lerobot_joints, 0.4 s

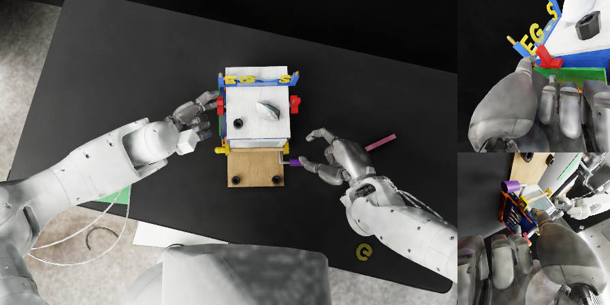R joints 100 -44 -57 93 -44 -44 11, 430 -105 108, 8 72 -69, -99 14 3, 41, tips -49 -71 199, -47 -121 200, -24 -78 96, -5 -82 91, 16 -87 80. L joints 46 -45 19 87 33 -25 -4, 491 139 126, 69 -72 -4, -9 -4 -99, 53, tips -50 65 199, -50 129 200, -25 77 99, -5 79 94, 14 83 85. Camera 245 48 1012, 15 4 -99, 24 -97 0
{"right_j1.pos": 100.1, "right_j2.pos": -43.6, "right_j3.pos": -56.8, "right_j4.pos": 93.2, "right_j5.pos": -44.3, "right_j6.pos": -43.6, "right_j7.pos": 11.4, "right_grip.pos": 44, "right_thumb_x.pos": -49.2, "right_thumb_y.pos": -70.8, "right_thumb_z.pos": 198.8, "right_index_x.pos": -46.6, "right_index_y.pos": -120.8, "right_index_z.pos": 199.7, "right_middle_x.pos": -24.2, "right_middle_y.pos": -77.7, "right_middle_z.pos": 96.4, "right_ring_x.pos": -4.6, "right_ring_y.pos": -81.8, "right_ring_z.pos": 91.2, "right_little_x.pos": 16.1, "right_little_y.pos": -87.3, "right_little_z.pos": 80.4, "left_j1.pos": 46.2, "left_j2.pos": -45.2, "left_j3.pos": 18.9, "left_j4.pos": 86.8, "left_j5.pos": 32.7, "left_j6.pos": -24.6, "left_j7.pos": -4.2, "left_grip.pos": 57, "left_thumb_x.pos": -50.5, "left_thumb_y.pos": 64.6, "left_thumb_z.pos": 199.5, "left_index_x.pos": -49.7, "left_index_y.pos": 128.6, "left_index_z.pos": 199.7, "left_middle_x.pos": -25.4, "left_middle_y.pos": 76.8, "left_middle_z.pos": 99.3, "left_ring_x.pos": -5.3, "left_ring_y.pos": 79.3, "left_ring_z.pos": 94.0, "left_little_x.pos": 13.6, "left_little_y.pos": 82.9, "left_little_z.pos": 84.6}

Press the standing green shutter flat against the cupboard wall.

{"right_j1.pos": 100.1, "right_j2.pos": -43.6, "right_j3.pos": -56.8, "right_j4.pos": 93.2, "right_j5.pos": -44.3, "right_j6.pos": -43.6, "right_j7.pos": 11.4, "right_grip.pos": 46, "right_thumb_x.pos": -49.2, "right_thumb_y.pos": -70.9, "right_thumb_z.pos": 198.8, "right_index_x.pos": -46.4, "right_index_y.pos": -120.2, "right_index_z.pos": 199.6, "right_middle_x.pos": -24.3, "right_middle_y.pos": -77.7, "right_middle_z.pos": 96.4, "right_ring_x.pos": -4.6, "right_ring_y.pos": -81.7, "right_ring_z.pos": 91.3, "right_little_x.pos": 16.1, "right_little_y.pos": -87.3, "right_little_z.pos": 80.4, "left_j1.pos": 45.8, "left_j2.pos": -44.3, "left_j3.pos": 19.3, "left_j4.pos": 86.0, "left_j5.pos": 33.4, "left_j6.pos": -23.4, "left_j7.pos": -4.0, "left_grip.pos": 56, "left_thumb_x.pos": -50.5, "left_thumb_y.pos": 64.6, "left_thumb_z.pos": 199.5, "left_index_x.pos": -49.7, "left_index_y.pos": 128.6, "left_index_z.pos": 199.7, "left_middle_x.pos": -25.4, "left_middle_y.pos": 76.8, "left_middle_z.pos": 99.3, "left_ring_x.pos": -5.3, "left_ring_y.pos": 79.3, "left_ring_z.pos": 94.0, "left_little_x.pos": 13.6, "left_little_y.pos": 82.9, "left_little_z.pos": 84.6}
